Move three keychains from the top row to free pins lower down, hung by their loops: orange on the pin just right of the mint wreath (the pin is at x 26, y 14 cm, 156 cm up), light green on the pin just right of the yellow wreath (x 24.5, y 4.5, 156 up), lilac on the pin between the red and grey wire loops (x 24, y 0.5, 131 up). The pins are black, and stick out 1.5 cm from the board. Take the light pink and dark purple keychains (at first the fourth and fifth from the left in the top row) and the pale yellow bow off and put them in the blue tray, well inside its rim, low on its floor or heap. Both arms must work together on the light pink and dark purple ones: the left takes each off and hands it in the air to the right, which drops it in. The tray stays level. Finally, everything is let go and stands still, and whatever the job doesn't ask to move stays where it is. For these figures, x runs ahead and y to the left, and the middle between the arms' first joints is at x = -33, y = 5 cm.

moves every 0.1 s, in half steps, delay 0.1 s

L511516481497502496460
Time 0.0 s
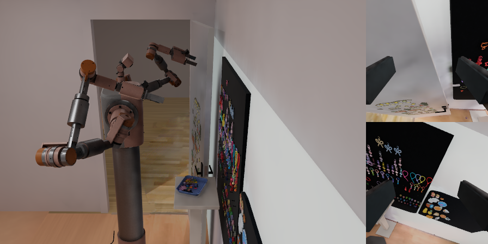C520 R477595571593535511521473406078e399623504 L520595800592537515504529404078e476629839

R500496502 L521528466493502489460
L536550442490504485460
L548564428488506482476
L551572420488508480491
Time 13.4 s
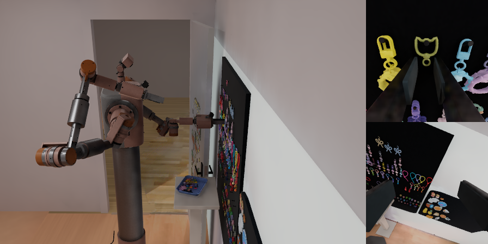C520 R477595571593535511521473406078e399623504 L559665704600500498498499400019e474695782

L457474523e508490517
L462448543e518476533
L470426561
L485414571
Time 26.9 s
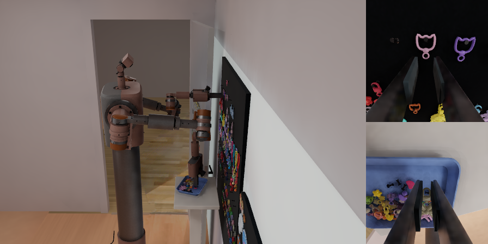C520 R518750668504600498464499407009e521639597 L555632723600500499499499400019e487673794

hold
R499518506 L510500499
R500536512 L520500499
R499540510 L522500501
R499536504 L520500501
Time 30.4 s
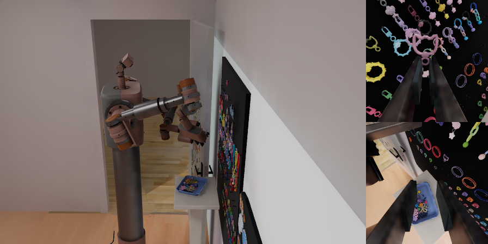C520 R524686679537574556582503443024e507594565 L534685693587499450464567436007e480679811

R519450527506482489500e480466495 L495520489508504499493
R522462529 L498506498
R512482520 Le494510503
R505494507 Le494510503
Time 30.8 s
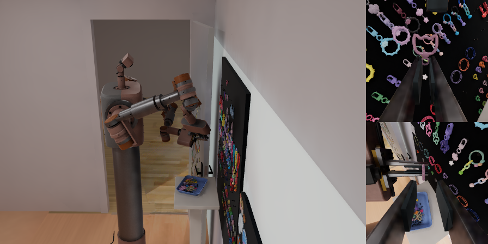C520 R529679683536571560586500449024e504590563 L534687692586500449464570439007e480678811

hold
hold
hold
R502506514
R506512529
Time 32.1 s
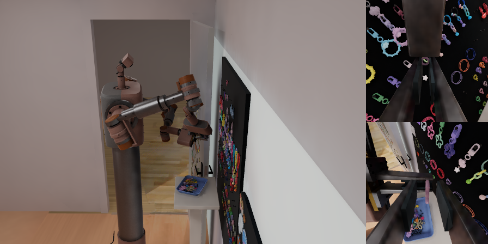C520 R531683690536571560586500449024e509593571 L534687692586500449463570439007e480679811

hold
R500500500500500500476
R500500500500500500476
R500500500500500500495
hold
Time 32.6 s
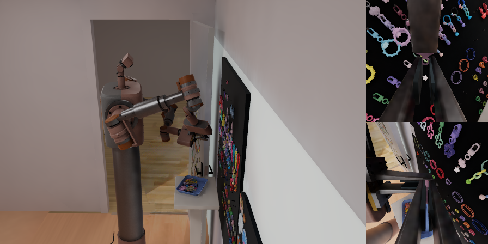C520 R531683690536571560586500449002e509593572 L534687692586500449463570439007e480679811

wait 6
L500500500498500500514
L500500500500500500512
hold
hold
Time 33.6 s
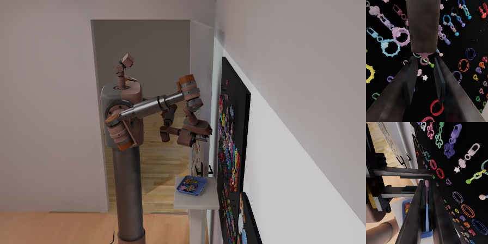C520 R531683690536571560586500449002e509593572 L534688692586501449463570439019e479679811

hold
hold
L489500505
L480500512
R498524500500506512499 L474476527
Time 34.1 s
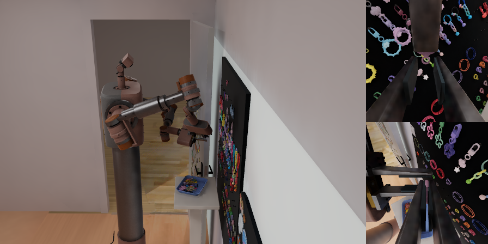C520 R531683690536571560586500449002e509595572 L532687693586500449464570439019e479679813

R494550499503512523499 L473452541
R488584500503520537499 L499426540477486505500
R486606500504526547499 L526408536454472512500e492538465
R484616500503528551499 L541398526448468513500e501542434
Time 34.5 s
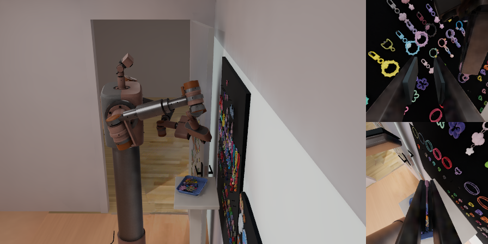C520 R529698691526577558576521438002e513605573 L532673701591497458468559426019e478680812

R484620498503528553499 L551394523446466515500
R484618498505530553499 L554392519448466515500
R484618498505530553499 L554392519448468513500
R488616498503524543499 L552394519448468513500
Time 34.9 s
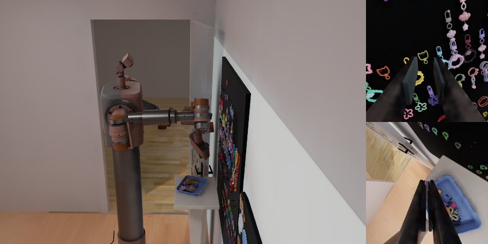C520 R525722690508582557549547427002e518624574 L543653706599496483485523404019e481683795

R490616499501520536499e505600505 L550396519448466513500
R492604501502510518499 L540408515469480508500
R494596499501504506499 L534420517492496503500e533434492
R496572499 L531454512e528442520
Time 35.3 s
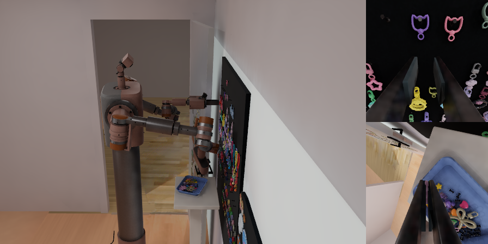C520 R524743691500581558535554424002e519641575 L551635709600501498498500400019e486677781

R498552500 L529482506
R498526500 L516498500
R498508500 L506500501
hold
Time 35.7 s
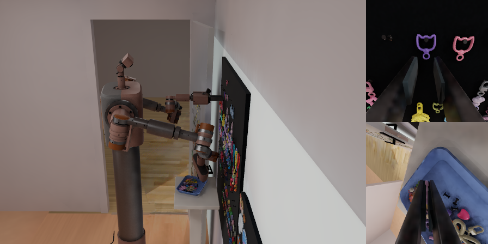C520 R524750690500582558535554423002e519647576 L555632711600500498498500400019e489672783

hold
R500514500 L508500499
R500528498 L518500500
R498532498 L522500501
R498528500 L520500501e510474513
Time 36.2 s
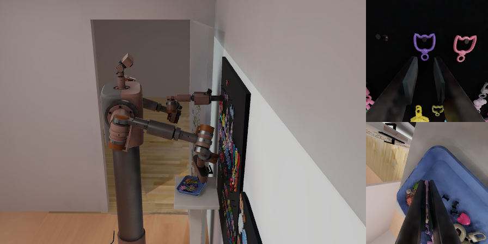C520 R524754690500581558535554424002e519649577 L558632710600500498498500400019e489671784

R500516500 L512500500e509476511
R500506500 L504498501
hold
hold
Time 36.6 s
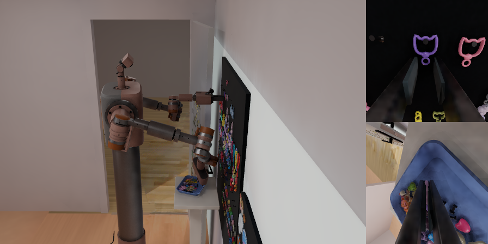C520 R524756690500582558535554424002e519651577 L559632710600501498498499400019e490669785

hold
R500500500500500500523 L500500500500500500481
R500500500500500500523 L500500500500500500481
R500500500500500500509 L500500500500500500493
L500500500500500500493
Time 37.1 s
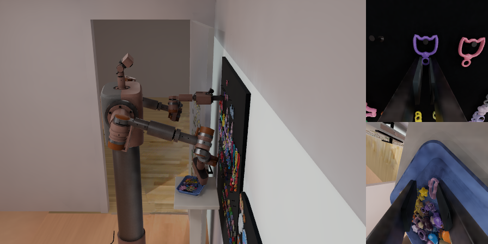C520 R524756690500582558535554424024e519651577 L559632710600501498498499400007e490669785

L500500500500500500493
hold
R501486494 L498496500
R499470490 L498492500
R500440488 L488494500
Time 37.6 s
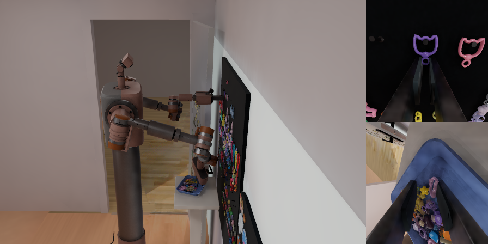C520 R523753690500581558535554424024e519648576 L559632710600501498498500400007e490668785

R502416488 L476496501e507480505
R502390486500492486500 L458522497e503492506
R502374482497486473500 L444544493
R503368480495478459500 L446582479523516493493
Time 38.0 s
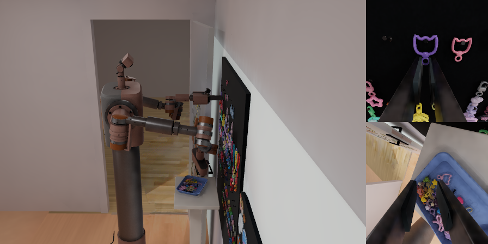C520 R523732687504582558542551425024e518631572 L552635710600500499499500400007e490668788

R503368480496474451500 L452608468544530488493
R500368482497470449500 L458626466552532487493
R503368480494472451500e455368488 L460626463552532487493
R502366482494474451500e447374485 L462628463552532487493
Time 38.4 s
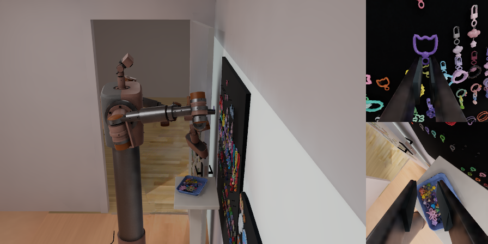C520 R524706683521579558570529435024e513605569 L542657702597494475478534408007e486672799

R502366482495472449500 L464628463550532486493
R507384493496476455500 L468616466546528488493
R512402504497480463500 L470604470542524489493
R514432518499488480500 L479576479529518492493
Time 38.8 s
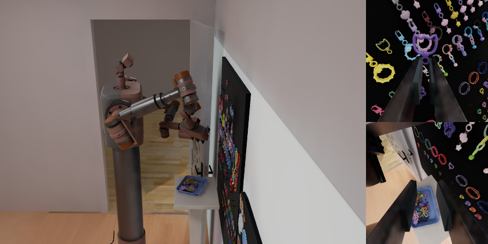C520 R525683681535572560585502448024e504587567 L535681694589498454465563431007e484672808

R517456524 L486554486521512495493
R512480516 L495524495510506497493
R503496506 L498508500e495506505
Le496508503
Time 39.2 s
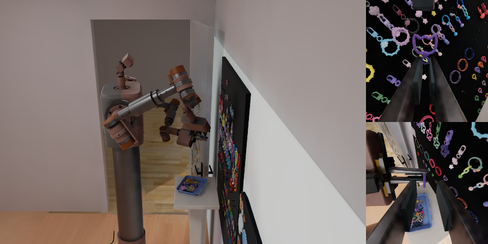C520 R528677684536571560586500449024e501583567 L533687692586500448463570439007e484672810

hold
hold
hold
R503510510
R507520521
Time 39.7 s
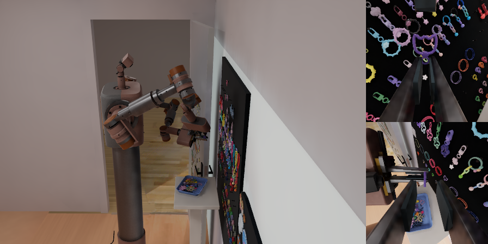C520 R528678685536571560586500449024e502584569 L533688692586500448463570439007e484672810

R507524523
R508522519
R508518517
R508518515
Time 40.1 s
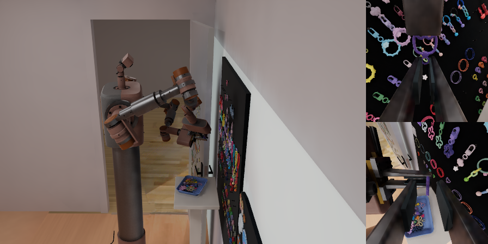C520 R530682689536571560586500449024e505586573 L533688692586500448463570439007e484672810

R505510509
R502504502
hold
hold
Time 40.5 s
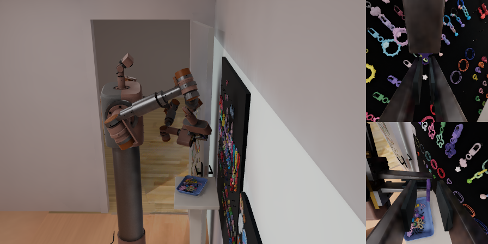C520 R530683690536571560586500449024e506587574 L533688692586500448463570439007e484672810

R500500500500500500476
R502500500500500500476
R500500502500500500495
hold
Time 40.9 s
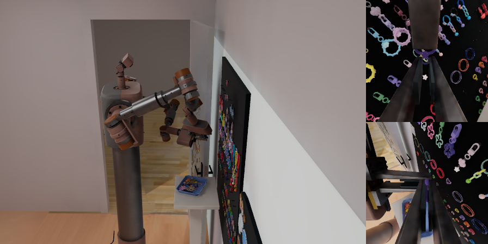C520 R531683690536571560586499449002e506587574 L533688692586500449463570439007e484672810

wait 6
L500500500500500500514
L500500500500500500512
hold
hold
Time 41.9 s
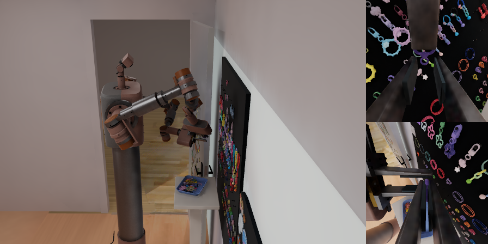C520 R531683690536571560586500449002e506587575 L533688692586500449463570439019e483672810

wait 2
L489500505
L480500512
R497524496502506512499 L474484531
R491550491503514523499 L472470547
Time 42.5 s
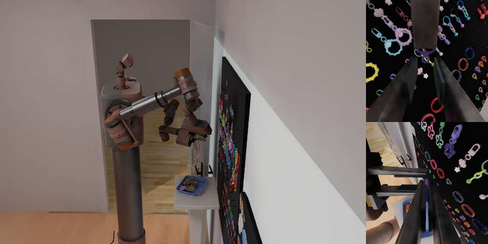C520 R530684691535572561586502448002e507590574 L530687695586500449463570439019e482673813

R486582484503522537499 L489464571483488508500
R481606479504524547499 L505466587466478516500e455540549
R481618477503528551499 L515474587463476517500e452546544
R479620477503530553499 L522480581466478516500
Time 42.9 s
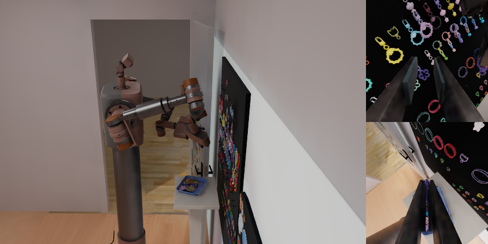C520 R526704687522579558571528435002e513603573 L530680711591499459466555424019e476676822

R479618479505530553499 L520486561476484511500
R482616482505530553499 L514492544485488508500
R486616484502524545499 L507496521491494505500e481522508
R488616486503520537499 L501498506e484524502
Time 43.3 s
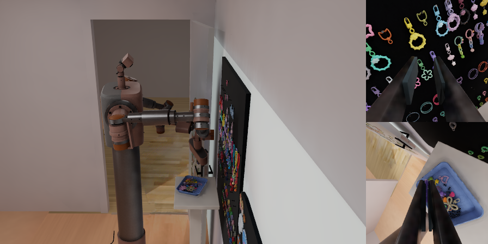C520 R522728683504582557543550425002e518623571 L533677720594500467470542414019e472680826

R489604491502512518499
R493596493499506506499e504560515
R496570498
R498550500
